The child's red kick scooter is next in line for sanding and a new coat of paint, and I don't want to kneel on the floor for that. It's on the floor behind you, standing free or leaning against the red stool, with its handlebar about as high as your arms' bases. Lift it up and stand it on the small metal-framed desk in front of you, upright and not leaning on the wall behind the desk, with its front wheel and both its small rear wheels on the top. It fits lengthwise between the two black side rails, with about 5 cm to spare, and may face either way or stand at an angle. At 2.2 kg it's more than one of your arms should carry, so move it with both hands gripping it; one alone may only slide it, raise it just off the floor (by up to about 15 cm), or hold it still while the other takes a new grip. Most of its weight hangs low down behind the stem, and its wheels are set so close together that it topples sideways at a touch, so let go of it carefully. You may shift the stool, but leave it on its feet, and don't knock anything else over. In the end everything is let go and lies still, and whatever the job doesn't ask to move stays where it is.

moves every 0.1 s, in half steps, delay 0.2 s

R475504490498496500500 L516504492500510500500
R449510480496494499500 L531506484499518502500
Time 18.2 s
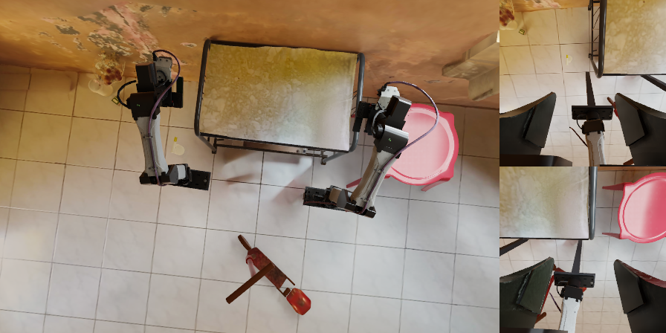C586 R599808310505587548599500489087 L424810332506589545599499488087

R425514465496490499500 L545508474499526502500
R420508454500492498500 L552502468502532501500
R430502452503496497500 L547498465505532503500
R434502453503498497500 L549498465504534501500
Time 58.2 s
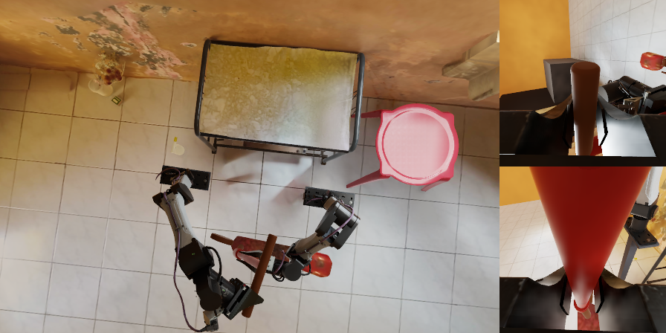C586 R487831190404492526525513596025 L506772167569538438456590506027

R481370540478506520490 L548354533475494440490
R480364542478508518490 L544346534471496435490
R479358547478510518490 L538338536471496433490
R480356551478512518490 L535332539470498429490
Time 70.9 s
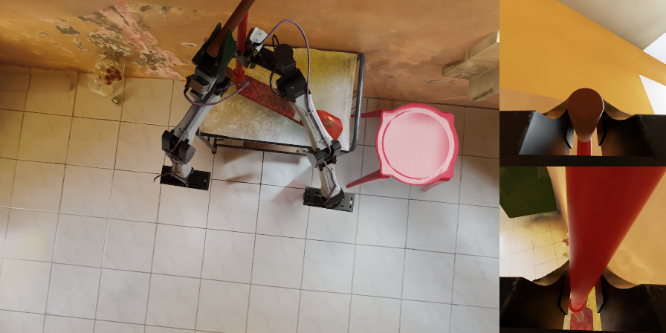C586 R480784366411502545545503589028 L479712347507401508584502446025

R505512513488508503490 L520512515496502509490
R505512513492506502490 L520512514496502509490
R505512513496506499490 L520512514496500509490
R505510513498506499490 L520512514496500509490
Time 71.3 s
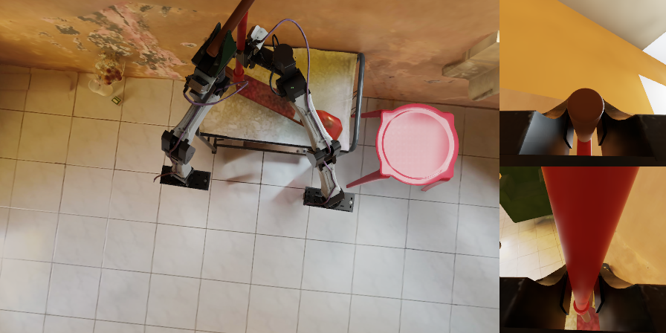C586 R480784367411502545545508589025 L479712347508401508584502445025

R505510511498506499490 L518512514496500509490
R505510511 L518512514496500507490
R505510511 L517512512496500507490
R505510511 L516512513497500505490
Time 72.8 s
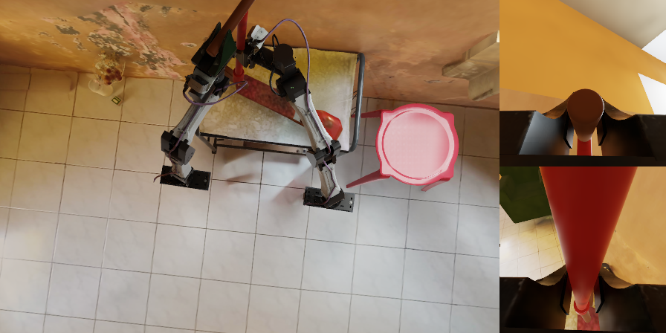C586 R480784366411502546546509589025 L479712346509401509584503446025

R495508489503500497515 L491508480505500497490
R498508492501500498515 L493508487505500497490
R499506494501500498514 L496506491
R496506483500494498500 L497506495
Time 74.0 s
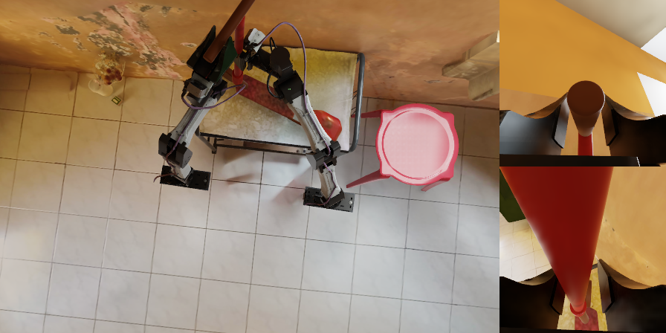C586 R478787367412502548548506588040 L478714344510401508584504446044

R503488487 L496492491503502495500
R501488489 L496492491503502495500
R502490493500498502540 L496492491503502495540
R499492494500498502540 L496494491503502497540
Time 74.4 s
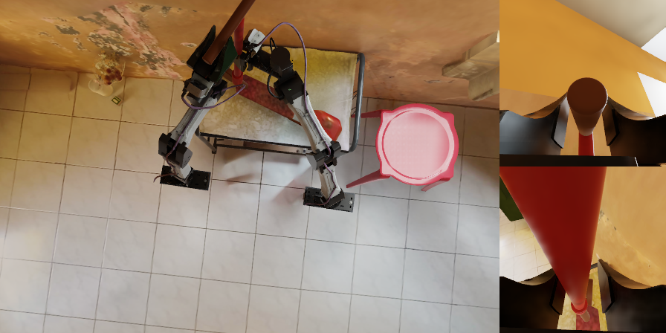C586 R479787366412503547547506588040 L478714344510401508584504447044

R497496497500498502532 L498494492503502497527
R493500498500498502507 L499496496
R493500498
R493500498
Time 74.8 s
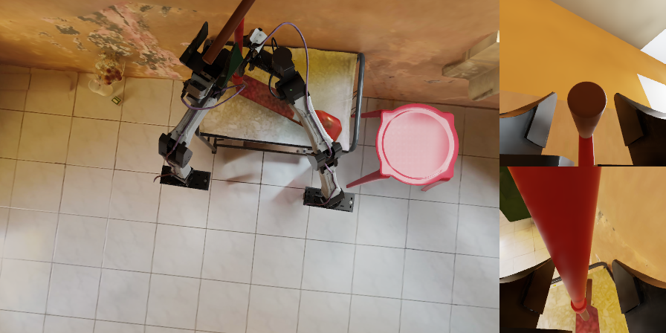C586 R480785366412502547547506588084 L477713344509401506584504447085

R493498498
R493498498
R512498489 L495518495491502504500
R528496481 L488534486484502510500
R550488469500498502500 L479556472475500515500
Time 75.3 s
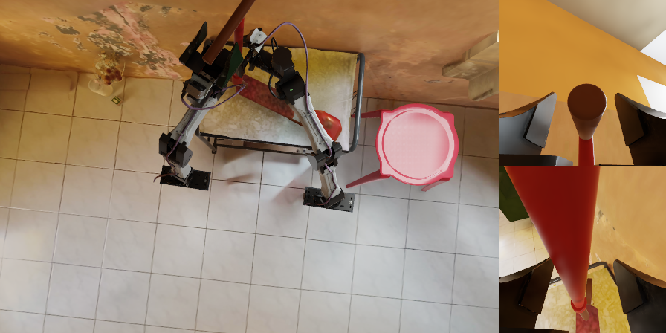C586 R480786366412503547548506588086 L477713343509401506584504447086

R565468465504500507500 L463550443475502517500
R555462474506500509500 L460526440484500510500
R551466473506498509500 L458526440483500513500
R545476472506496507500 L464546455475500517500
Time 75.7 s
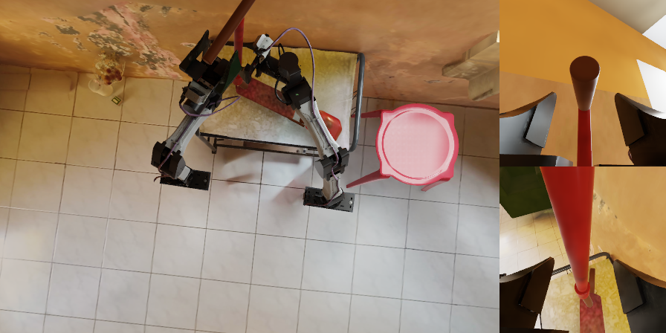C586 R489788360413506548548509587086 L474723339516403519584504446086

R539492476 L478558477470500520500
R544490479 L473552468472500519500
R542488479503498503500 L473548468474500519500
R540490478 L476556469472500519500
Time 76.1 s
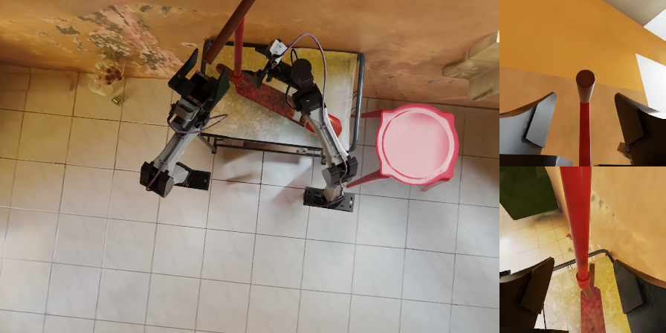C586 R495787356412504548548509587086 L469727332520406527584503446086

R527488485 L487542481479502516500
R519490487505496503500 L494538485481502515500
R516494490 L498542492481502515500
R518498491 L496544493481502515500
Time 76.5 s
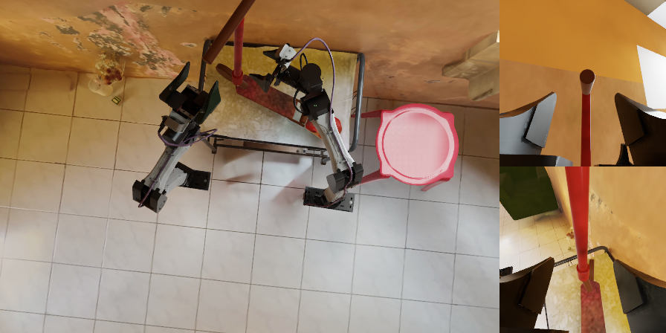C586 R501785353412503548548509587086 L464731325524409535584502446086

R519494493 L492536485485502514500
R517492494 L492528484488502511500
R513492495 L497530486488502511500
R513494495 L497532488490502511500
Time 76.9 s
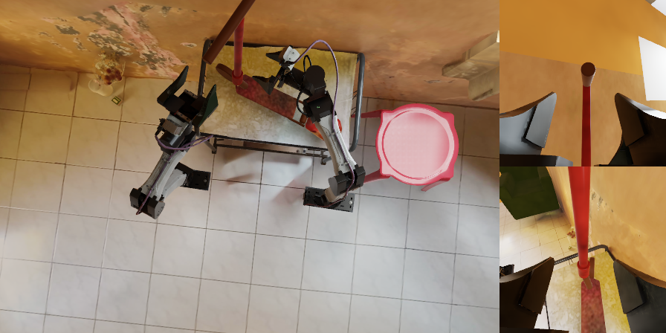C586 R504786351412503547547509588086 L462734323528413541584502447086

R511496495 L497532488490502511500
R511496495 L497528488490502511500
R508496498 L499524490492504508500
R506494500 L500520492496504507500
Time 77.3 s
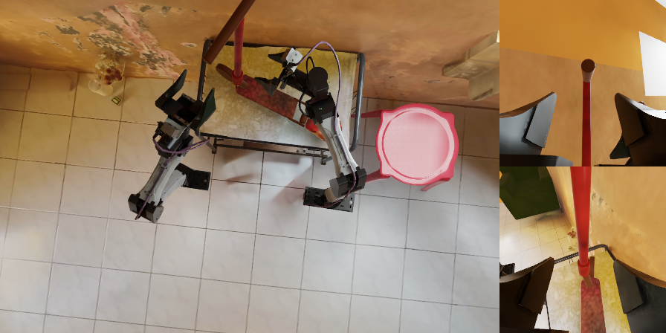C586 R505786350412503547547509588086 L461736322530415544585502447086

R504496501 L503520497495502505500
R504496501 L504520499495502505500
R502496501 L503518497497502505500
R502496501 L503518495
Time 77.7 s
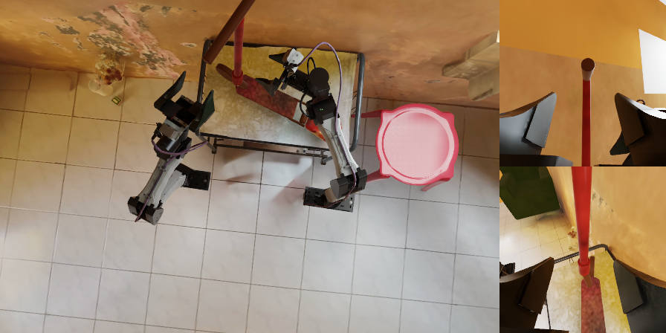C586 R506785350412503547547509588086 L461737321531416545584502446086

R503496503 L502512493
L500504492
L499500494
hold
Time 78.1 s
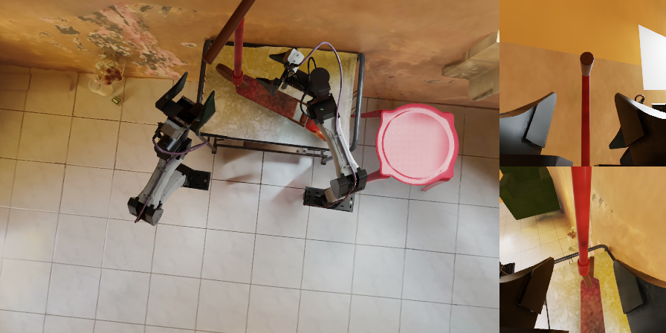C586 R506785350412502547547509588086 L461739321532417546584503446086

hold
hold
hold
hold
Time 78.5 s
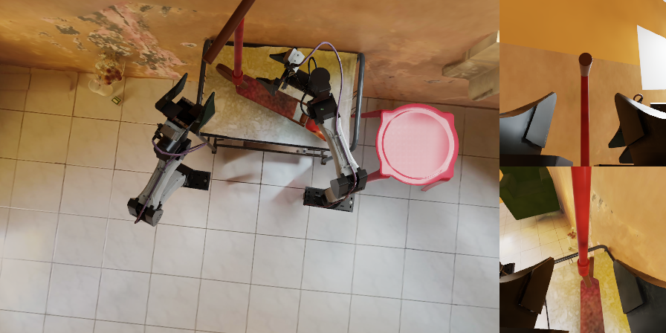C586 R506785350411502547546508588086 L461739321533417546584503445086

hold
hold
hold
hold
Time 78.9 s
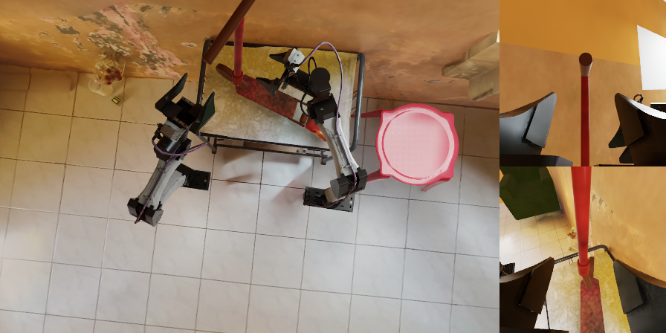C586 R506785350411502547546509588086 L461739321533417546584503445086

hold
hold
hold
hold
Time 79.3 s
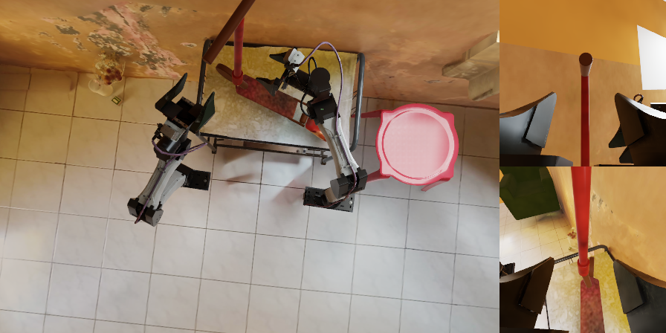C586 R506785350411502547546509588086 L461739321533417546584503445086

hold
hold
hold
hold
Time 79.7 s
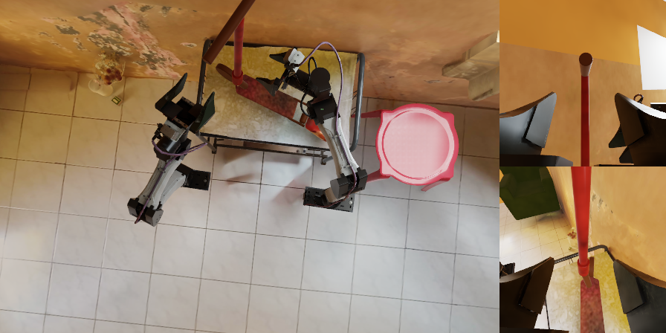C586 R506785350411502547546509588086 L461739321533417546584503445086

done
